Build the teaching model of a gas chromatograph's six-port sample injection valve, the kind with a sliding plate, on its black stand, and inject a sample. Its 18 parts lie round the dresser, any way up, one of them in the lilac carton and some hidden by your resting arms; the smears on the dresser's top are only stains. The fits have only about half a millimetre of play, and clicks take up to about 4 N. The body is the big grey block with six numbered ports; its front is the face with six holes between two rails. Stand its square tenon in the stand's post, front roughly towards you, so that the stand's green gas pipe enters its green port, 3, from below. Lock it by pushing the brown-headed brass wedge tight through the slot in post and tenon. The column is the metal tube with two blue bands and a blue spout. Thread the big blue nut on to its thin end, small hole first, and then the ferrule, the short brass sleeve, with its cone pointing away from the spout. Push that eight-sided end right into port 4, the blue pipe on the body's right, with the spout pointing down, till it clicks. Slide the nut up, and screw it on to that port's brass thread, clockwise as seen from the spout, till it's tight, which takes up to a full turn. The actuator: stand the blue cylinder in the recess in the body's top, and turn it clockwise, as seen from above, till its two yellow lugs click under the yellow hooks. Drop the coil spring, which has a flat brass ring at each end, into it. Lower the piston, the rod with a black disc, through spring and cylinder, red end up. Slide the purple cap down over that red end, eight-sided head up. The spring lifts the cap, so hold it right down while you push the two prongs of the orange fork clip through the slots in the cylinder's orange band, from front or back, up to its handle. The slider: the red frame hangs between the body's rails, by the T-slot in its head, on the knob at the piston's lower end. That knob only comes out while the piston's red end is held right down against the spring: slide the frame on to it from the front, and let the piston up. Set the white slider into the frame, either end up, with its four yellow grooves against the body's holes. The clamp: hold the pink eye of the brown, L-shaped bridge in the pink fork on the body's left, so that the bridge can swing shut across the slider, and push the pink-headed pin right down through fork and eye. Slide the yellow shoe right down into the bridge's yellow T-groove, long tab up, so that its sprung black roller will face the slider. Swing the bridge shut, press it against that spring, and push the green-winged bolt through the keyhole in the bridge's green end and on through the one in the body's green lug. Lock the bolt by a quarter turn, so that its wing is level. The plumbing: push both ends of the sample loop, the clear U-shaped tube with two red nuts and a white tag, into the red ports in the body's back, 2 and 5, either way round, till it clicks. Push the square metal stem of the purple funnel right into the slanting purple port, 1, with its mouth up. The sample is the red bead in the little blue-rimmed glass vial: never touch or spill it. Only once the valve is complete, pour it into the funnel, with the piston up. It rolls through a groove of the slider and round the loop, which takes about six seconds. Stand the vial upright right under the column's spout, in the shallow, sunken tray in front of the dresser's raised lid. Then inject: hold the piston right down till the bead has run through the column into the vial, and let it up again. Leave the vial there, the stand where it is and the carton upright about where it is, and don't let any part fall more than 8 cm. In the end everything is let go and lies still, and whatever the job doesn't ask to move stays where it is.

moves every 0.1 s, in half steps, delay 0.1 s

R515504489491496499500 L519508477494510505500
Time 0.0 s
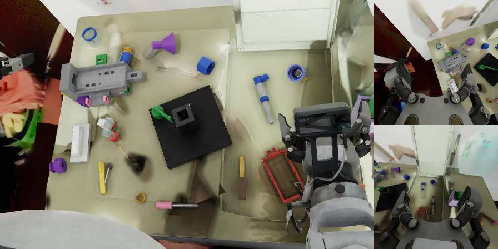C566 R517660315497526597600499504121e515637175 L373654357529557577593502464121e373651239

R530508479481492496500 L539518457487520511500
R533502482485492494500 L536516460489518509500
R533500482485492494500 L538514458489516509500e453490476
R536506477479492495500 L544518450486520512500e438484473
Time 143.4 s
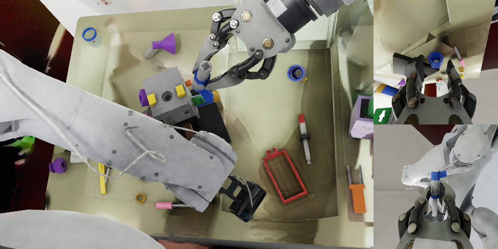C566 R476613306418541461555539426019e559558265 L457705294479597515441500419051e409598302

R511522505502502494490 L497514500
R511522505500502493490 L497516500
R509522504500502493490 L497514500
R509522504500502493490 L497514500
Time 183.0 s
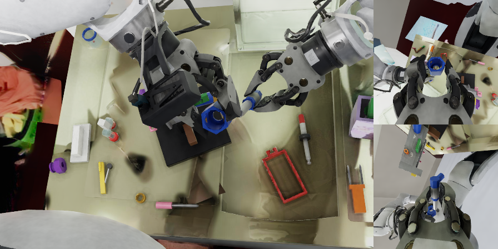C566 R488655316417549473550542424020e557576274 L482630297552565445414540467043e376573308

R486476499 L500496507501502498490
R490480500498500499490 L501498506498502499490
R490484500 L502498504e515472496
R490486500 L502498504500502497490e518464496
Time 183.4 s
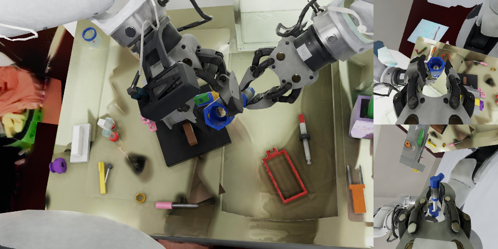C566 R486651315417549472550542424020e557574273 L483629298552563443415542468043e379569307

R490486500 L500498507
R490484500 L501498506498502499490
R494488501500498500490
R497492500 Le511478495
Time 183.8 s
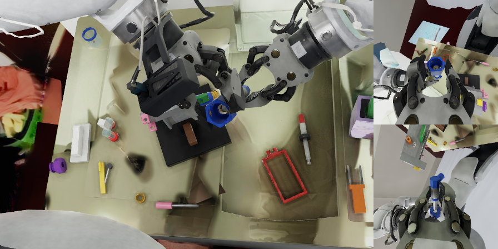C566 R484649315418549472550541424020e557573273 L483629299552562442415543469043e382565307

Le509478494
L496500502
hold
hold
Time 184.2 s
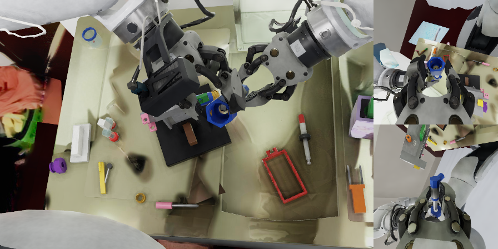C566 R484648315418549471551541424020e557572273 L483629299552562442415543469043e383563306

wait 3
L499502502
L498504503
L500508507
L501508508e515484496
L503510507e519480494
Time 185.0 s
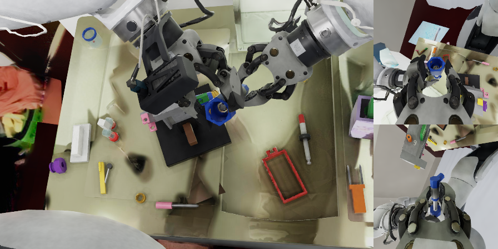C566 R484648315418549471551541425020e557572273 L483629300553561441415543469043e383562306

L500512507
L501508506
hold
hold
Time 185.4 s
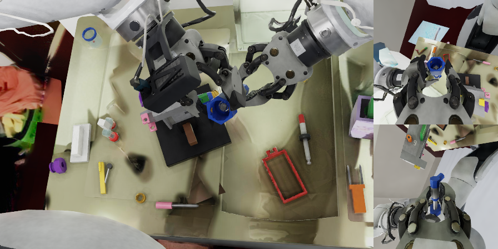C566 R484648315418549471551541425020e557572273 L483631301552562442415543469043e386560306

hold
L501510506
L503516510
L503518512
L503518512
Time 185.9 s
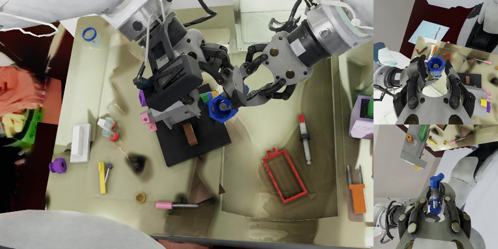C566 R484648315418549471551541425020e557572273 L484633302552562442415543469043e387562306

L505516511e518500498
L503514510e518496498
L501512508
L501512508
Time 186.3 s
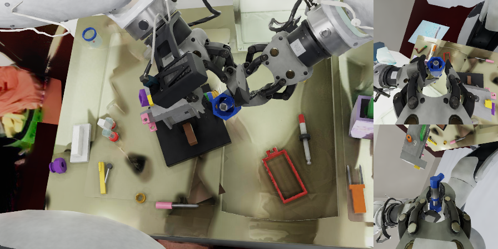C566 R484648315418549471551541425020e557572273 L485636304552562441415543469043e390562306

L501512508
L503512507
L502508504
hold
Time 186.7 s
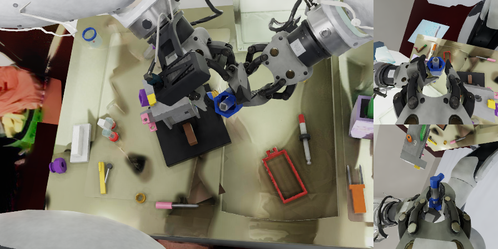C566 R484648315418549471551541425020e557572273 L485638305552562442415543469043e391564306

hold
hold
L500500500499498502514
L500500500499498502512
L500500500500500500510
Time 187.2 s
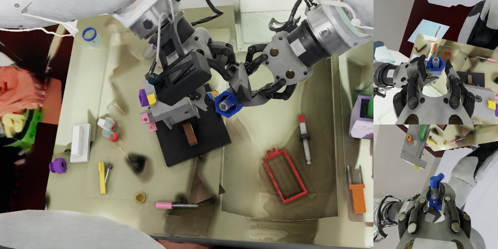C566 R484648315418549471551541425020e557572273 L485638305553562442415542469048e391564307

hold
hold
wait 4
L482478522
L462456542
